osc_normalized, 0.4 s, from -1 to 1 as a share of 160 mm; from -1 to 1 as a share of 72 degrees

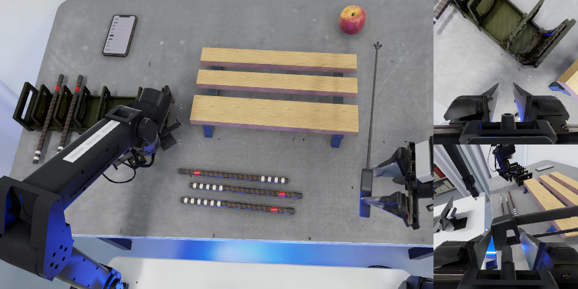R 212 -217 164, 6 85 -53, 95 -22 -24, 56. L 323 248 67, 22 19 -96, 61 -79 -1, 30. Camera -16 0 863, 41 10 -91, 5 -99 -9

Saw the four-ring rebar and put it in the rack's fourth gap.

[0.000, 0.000, 0.000, 0.000, 0.000, 0.000, 0.66, -0.109, -0.652, -0.025, 0.010, -0.004, 0.257, 0.33]
